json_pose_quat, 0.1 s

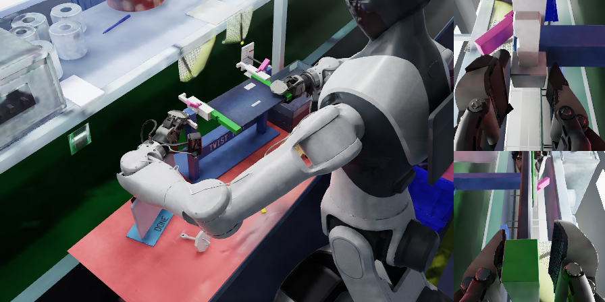R 352 -42 296, 19 98 2, -1 -2 100, 36. L 484 248 298, 30 -95 1, 0 -1 -100, 30. Camera -311 890 1140, 49 -52 -69, -73 -69 0
{"right": {"position": [0.352, -0.042, 0.296], "rotation": [0.070, 0.065, 0.697, 0.710], "gripper": 0.036}, "left": {"position": [0.484, 0.248, 0.298], "rotation": [0.107, -0.105, 0.697, -0.701], "gripper": 0.030}}

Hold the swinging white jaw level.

{"right": {"position": [0.337, -0.042, 0.295], "rotation": [0.090, 0.088, 0.697, 0.706], "gripper": 0.037}, "left": {"rotation": [0.107, -0.106, 0.697, -0.701], "gripper": 0.015}}
